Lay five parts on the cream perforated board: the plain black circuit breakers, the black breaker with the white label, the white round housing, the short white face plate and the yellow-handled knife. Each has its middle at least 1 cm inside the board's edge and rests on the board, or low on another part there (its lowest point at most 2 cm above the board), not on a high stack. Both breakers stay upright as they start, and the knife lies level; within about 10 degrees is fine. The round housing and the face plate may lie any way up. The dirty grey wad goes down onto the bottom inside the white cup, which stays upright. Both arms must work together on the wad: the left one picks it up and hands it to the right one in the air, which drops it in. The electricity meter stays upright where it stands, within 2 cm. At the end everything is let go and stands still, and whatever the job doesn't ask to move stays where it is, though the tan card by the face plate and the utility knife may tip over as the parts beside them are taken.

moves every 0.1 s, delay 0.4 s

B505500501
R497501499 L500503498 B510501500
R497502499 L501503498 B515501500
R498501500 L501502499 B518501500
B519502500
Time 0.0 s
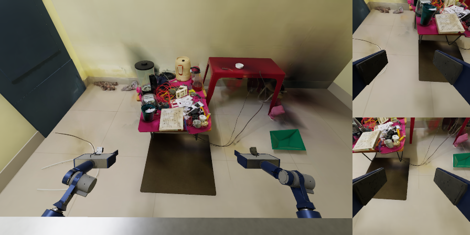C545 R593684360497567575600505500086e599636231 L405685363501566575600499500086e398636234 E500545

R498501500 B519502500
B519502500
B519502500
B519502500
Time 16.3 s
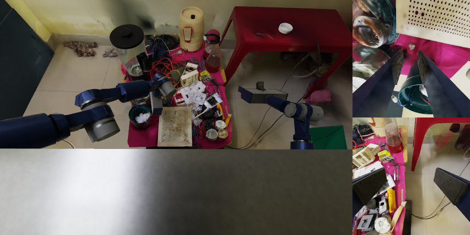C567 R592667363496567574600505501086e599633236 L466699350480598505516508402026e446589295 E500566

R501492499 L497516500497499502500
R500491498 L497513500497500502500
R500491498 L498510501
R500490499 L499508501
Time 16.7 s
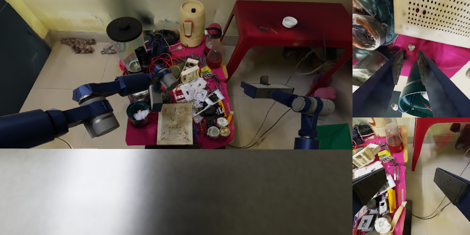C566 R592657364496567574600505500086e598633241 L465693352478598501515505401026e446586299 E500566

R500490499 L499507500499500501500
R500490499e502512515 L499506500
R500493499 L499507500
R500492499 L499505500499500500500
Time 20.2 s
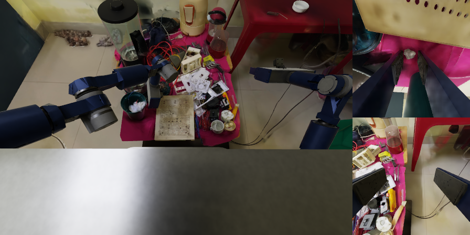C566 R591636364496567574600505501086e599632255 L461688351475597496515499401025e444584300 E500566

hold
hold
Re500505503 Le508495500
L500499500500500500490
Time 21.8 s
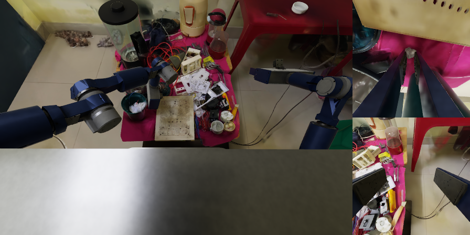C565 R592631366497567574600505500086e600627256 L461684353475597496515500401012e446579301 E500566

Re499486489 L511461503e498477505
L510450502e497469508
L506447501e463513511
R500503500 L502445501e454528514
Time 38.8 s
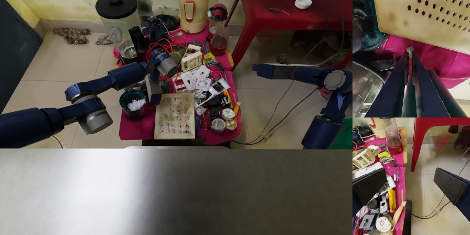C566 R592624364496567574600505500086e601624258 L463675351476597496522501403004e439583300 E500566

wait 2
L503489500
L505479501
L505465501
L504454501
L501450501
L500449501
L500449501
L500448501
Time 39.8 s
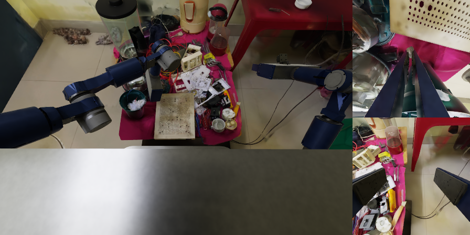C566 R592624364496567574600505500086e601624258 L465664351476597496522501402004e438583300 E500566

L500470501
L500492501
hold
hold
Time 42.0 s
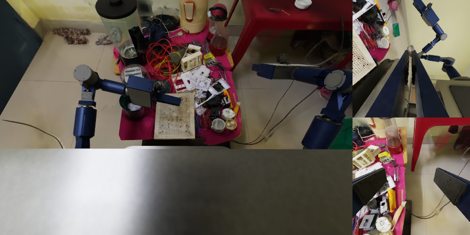C566 R592624364496567574600505500086e601624258 L499622320598513487511401490004e429620262 E500566

hold
hold
hold
R498501501500499500500e500499501
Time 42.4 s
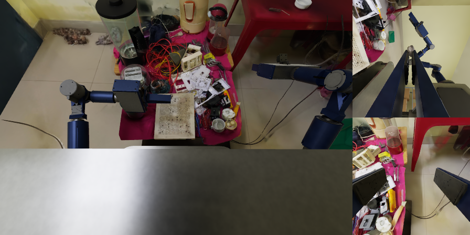C566 R592624364496567574600505500086e601624258 L493620321600504498504400500004e428623254 E500566

R492504503498496500500e498498504
R484507505497492500500e496497510
R476509507496489500500e495495513
R468511508494485500500e494493517
R460512508494481499500e492491521
R453511507494477500500e491490523
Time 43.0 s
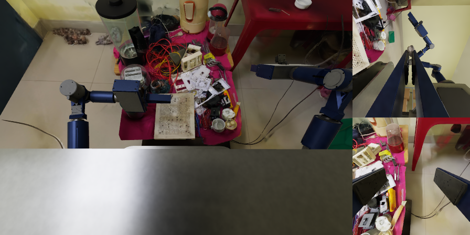C566 R590626364494568573600505504086e601624259 L493620321600504498504400500004e428623253 E500566

R446510505494474500500e490487525
R442507502495471500500e489485527
R439505497496469500500e488483527
R437502492497467500500e487481527
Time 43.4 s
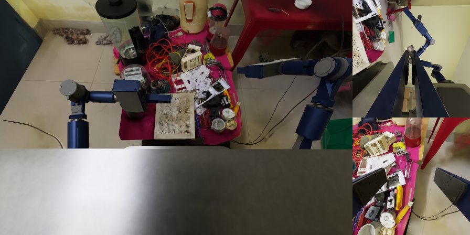C566 R576631368477574563596505529086e598621266 L493620321600504498504400499004e428623254 E500566

R438498487498466501500e487479527
R439495482499465502500e487477528
R444492478500464502500e487475527
R449490474501464502500e487473526
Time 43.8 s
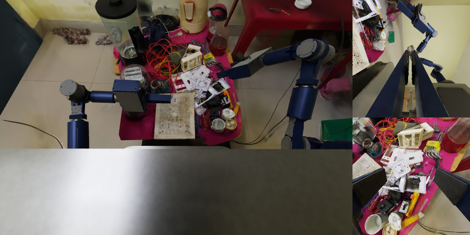C566 R551635368454578542573508567086e593615278 L493620321600504498504400499004e428623254 E500566

R454488471501466503500e488472524
R461488470501467504500e488472522
R468487470502469504500e488471520
R474487471502472504500e489472517
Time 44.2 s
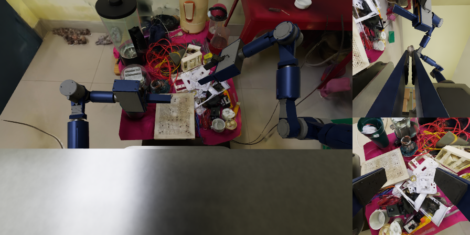C566 R526633360438577511528509596086e588605289 L493620321600504498504400499004e428623254 E500566

R481488473501474504500e489472516
R486488475500476504500e490473514
R490488478501479504500e491475511
R493489481501484504500e493481508
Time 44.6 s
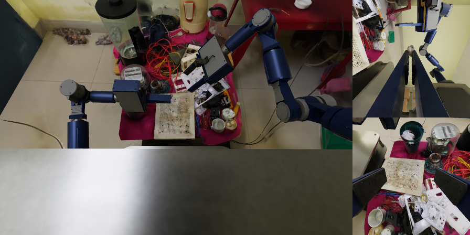C566 R510629347435574481479507598086e583594298 L493620321600504498504400499004e428623254 E500566

R496491485500487504500e494483506
R498493488500489503500e494484506
R499494492500492502500e496488504
R499497496500496501500e497493502
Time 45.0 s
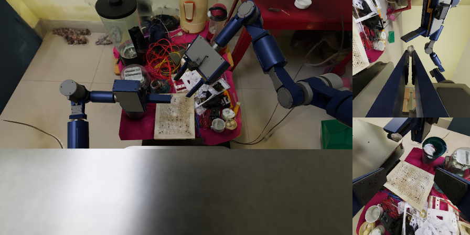C566 R504624337441570461447503585086e579583304 L493620321600504498504400499004e428623254 E500566

R499498498e499497501
hold
hold
hold
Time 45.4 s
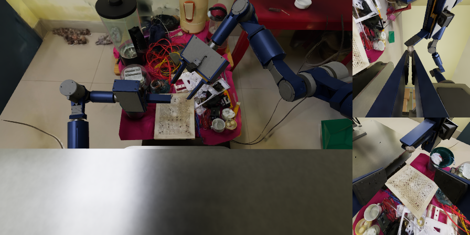C566 R503622333444568453436500577086e577578306 L493619321600504498504400499004e428623254 E500566

hold
R494500495500500500460
R488499491500500500460
R491499493500500500466
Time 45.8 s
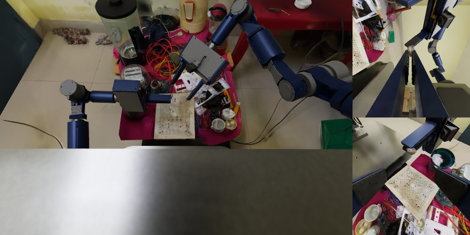C566 R503622332444568452435501576086e577578306 L493619321600504498504400499004e428623254 E500566

R493499494500500500479
R492499494500500500492
R492500494
R494500495
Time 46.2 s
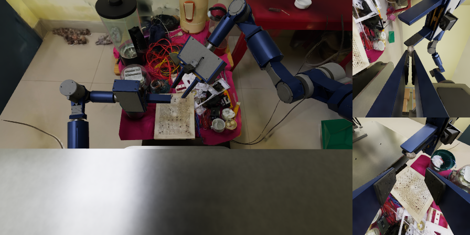C566 R500621330445568452435501576045e576579305 L493619321600504498504400499004e428623254 E500566

R495500495
R496499496
R496499497
R496500497
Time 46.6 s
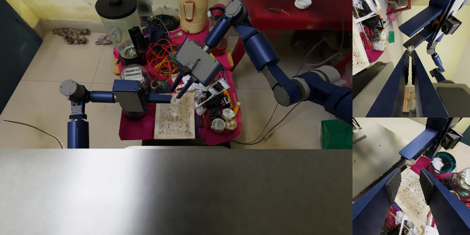C566 R497621328445568452435501576032e575581304 L493619321600504498504400499004e428623254 E500566

R496500496
R497499497
R499499499500500500484
R500500500500500500484
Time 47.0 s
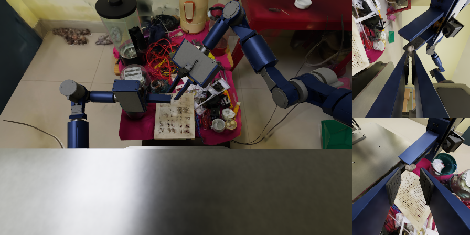C566 R495621326445568452435501576032e574582303 L493619321600504498504400499004e428623254 E500566

R500500500500499500494
hold
hold
hold
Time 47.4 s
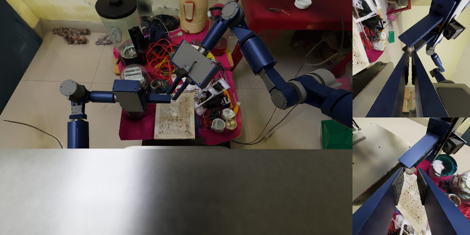C566 R494621325445568452435501576020e573582303 L493619321600504498504400499004e428623254 E500566

R500500500500500500491
R500500500500500500491
hold
hold
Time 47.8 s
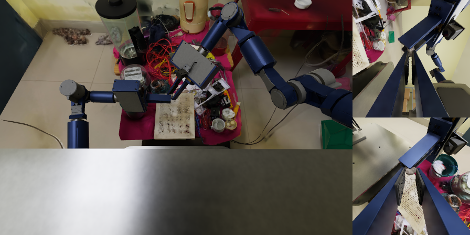C566 R494621325445568452435501576018e573582303 L493619321600504498504400499004e428623254 E500566

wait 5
L500500500500500500513
L500500500500500500513
hold
hold
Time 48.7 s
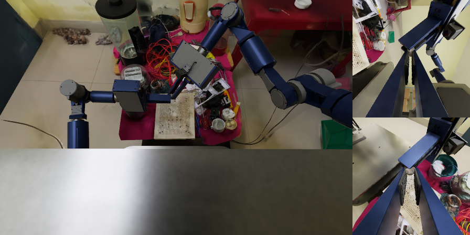C566 R494621325445568452435501576012e573582303 L493619321600504498504400499003e428623254 E500566

hold
hold
hold
hold
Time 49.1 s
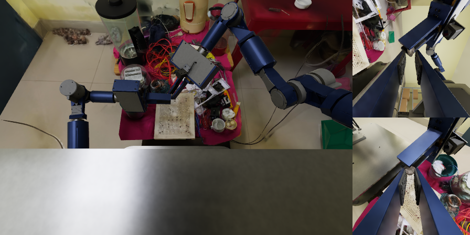C566 R494621325445568452435501576012e573582303 L493619321600504498504400499016e428623254 E500566

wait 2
L499499500500500500534
L497499500500500500534
L491494500500500500512
L486489500
L477480500
L469473501
L464470501
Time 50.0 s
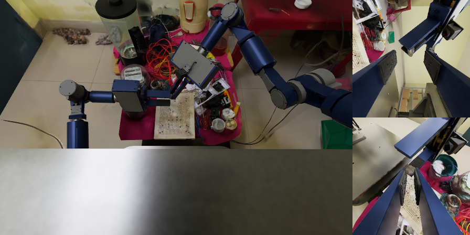C566 R494621325445568452435501576012e573582303 L492619321600504499504400499050e427623254 E500566

L463469501
L463469501
L463469501
L464469501
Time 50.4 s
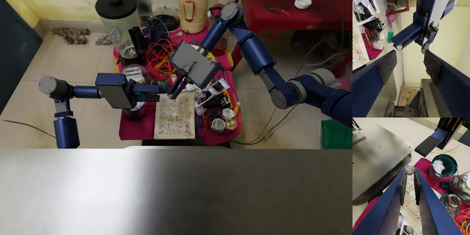C566 R494621325445568452435501576012e573582303 L481610321600503499503400500050e422623257 E500566

L463468501
L479482500
L495495500
hold
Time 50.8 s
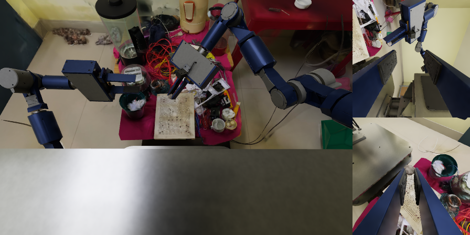C566 R494621325445568452435501576012e573582303 L465597322600503499503400500050e413622263 E500566

hold
R501501499500501499500e500502499
R504508498500502496500e500507496
R508517496500504492500e499512493
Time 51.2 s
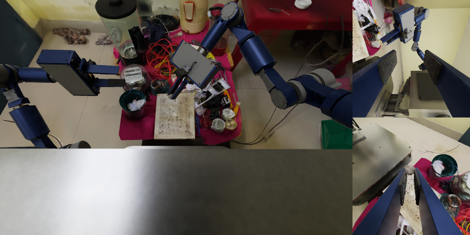C566 R494621325445568452435501576011e573582303 L457590322600503499503400498050e408620268 E500566

R513525495500507488500e500519490
R517530495500511485500e500523486
R521533495500514482500e500526483
R526535496501518480500e499529479
R530535498502522480500e500531475
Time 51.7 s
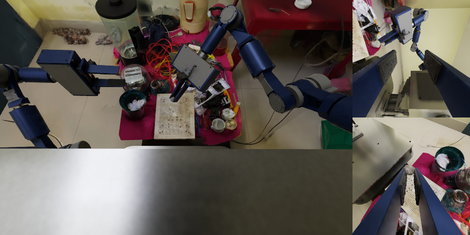C566 R497626324449573455439506579011e573586300 L457590322600503499503400499050e408620268 E500566

R534533498502525480500e500532471
R538530497503529480500e499531469
R542526496503532481500e500529466
R544522494503534483500e500527466
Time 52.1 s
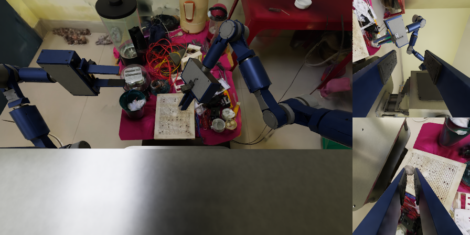C566 R507640323462586466464520591012e573598292 L457590322600503499503400499050e408620268 E500566

R545517492503535484500e500523466
R545512489503534485500e500520467
R542508487503532487500e500517469
R538506486503528490500e500514472
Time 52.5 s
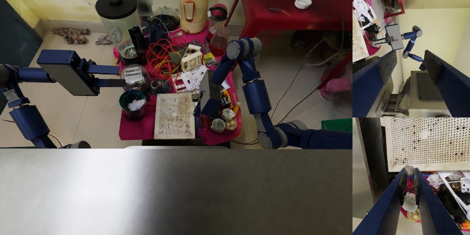C566 R523652321477596484514519597012e573610279 L457590322600503499503400499050e408620268 E500566

R531503487503523493500e501510477
R524502489502518494500e500507483
R514501493501510496500e500503491
R505500497500503499500e500501497
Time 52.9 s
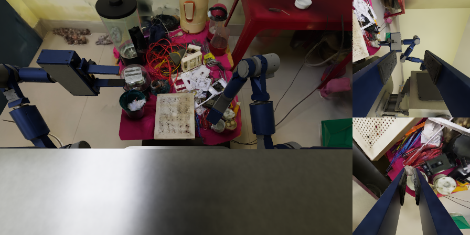C566 R542657317493600497562507578012e573618267 L457590322600503499503400499050e408620268 E500566

hold
hold
hold
hold
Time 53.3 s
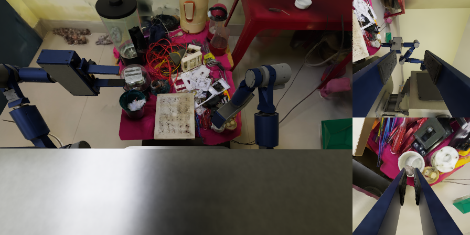C566 R550658313500600500578500563012e573621260 L457590322600503499503400499050e408620268 E500566

R500507501
R499515502501501500500
R500515501
R500513500
R500507500500500500523
R500501499499500500523
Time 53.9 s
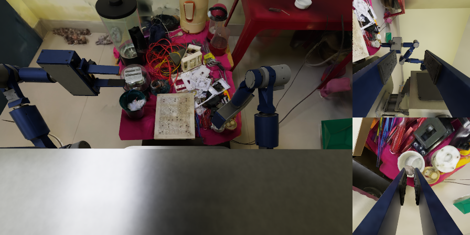C566 R550659313500600500578500563011e573622259 L457590322600503499503400499050e408620268 E500566

R500500500500500500508
hold
hold
hold
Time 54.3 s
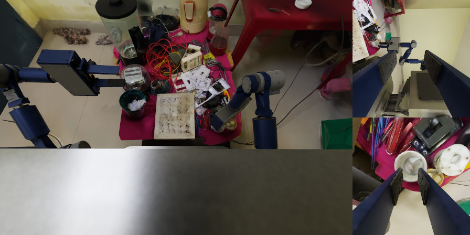C566 R550664313500600500578499562030e573623257 L457590322600503499503400499050e408620268 E500566

R500495500
R500490500
R500483500500500500531
R500477500500500500531
R500485501500500500509
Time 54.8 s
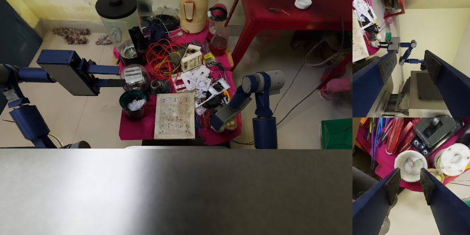C566 R550664313500600500578500562034e573622257 L457590322600503499503400499050e408620268 E500566

R500496501
hold
hold
R514504515500504499500e512498511
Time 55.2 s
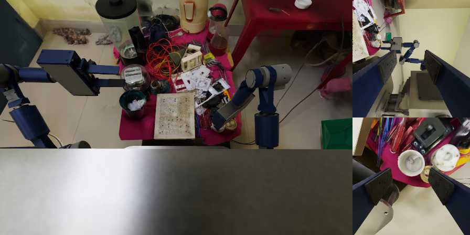C566 R551657313500600500578500562065e573621260 L457590322600503499503400499050e408620268 E500566

R540509543500514499500e534494531
R547507550500517500500e539491534
R526501526500508501500e521494518
R505499506
hold
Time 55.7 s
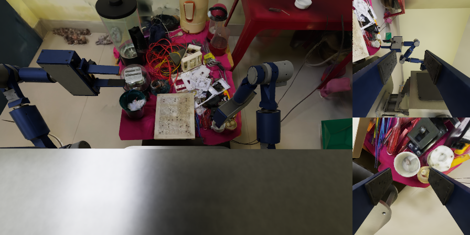C566 R555658318500600499582500558065e575620263 L457590322600503499503400499050e408620268 E500566

hold
hold
R498506502501494499500
R497512504501487499500
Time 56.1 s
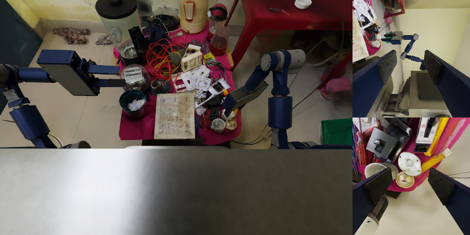C566 R565659328500600500588500548065e584618271 L457590322600503499503400499050e408620268 E500566

R497514504500488500500
R499515503500492500500
R500514501500496500500
R500513500
R500510500
R500508500
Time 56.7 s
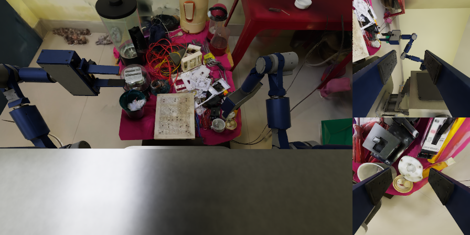C566 R563664330500600501580499560065e586619271 L457590322600503499503400499050e408620268 E500566

R500504500500500500474
R500501499500500500474
R500500500500500500487
R500500500500500500488
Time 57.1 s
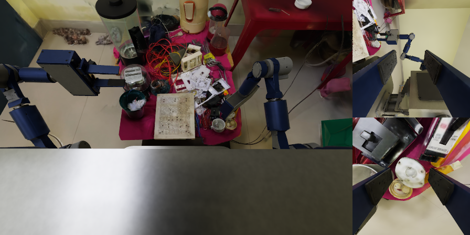C566 R563668330500600501578500562065e587619269 L457590322600503499503400499050e408620268 E500566

R500500500500500500488
R500489500
R500479500
R500465501
R500454501
R490452499
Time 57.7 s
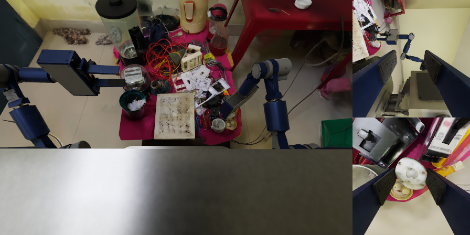C566 R563669329500600500578500562052e587619269 L457590322600503499503400499050e408620268 E500566

R480456497
R485474499
R496492501
hold
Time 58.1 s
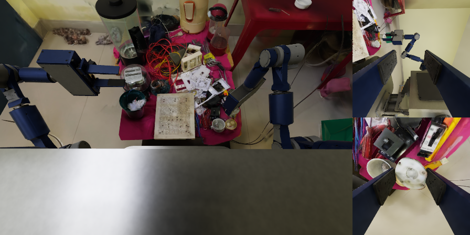C566 R563654329501600500578500562052e586616275 L457590322600503499503400499050e408620268 E500566

hold
hold
R496501500e498499500
R486504502499501501490e491498501
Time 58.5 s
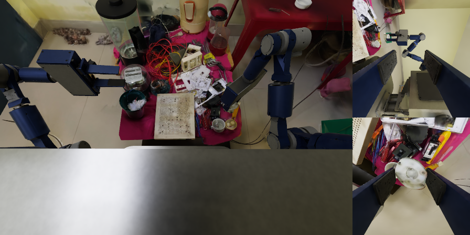C566 R558644329500600501578500563052e581612280 L457590322600503499503400499050e408620268 E500566

R472509504497502501490e482495502
R458512503497503501490e474492502
R447513502497502501490e468489501
R437514499497501501490e463485501
R431514495498501500490e460482500
R428513490499500498490e458478498
